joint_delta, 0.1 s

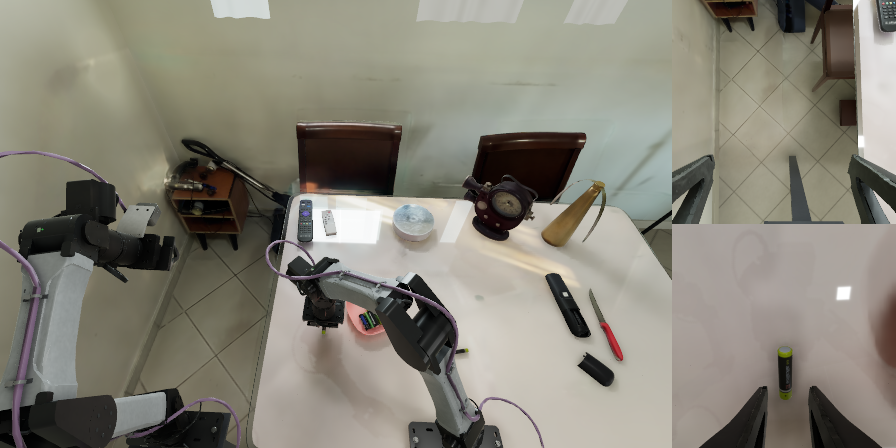R joints 50 122 89 -57 0 52, 256 -6 34, -1 0 -100, -4 -100 0, 26. L joints 12 74 90 -78 5 12, 277 356 305, 48 1 -88, -1 -100 -2, 90. Camera -109 -49 885, 64 2 -76, 4 -100 0

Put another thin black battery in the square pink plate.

R500506489522500500501 L500500500500500500501
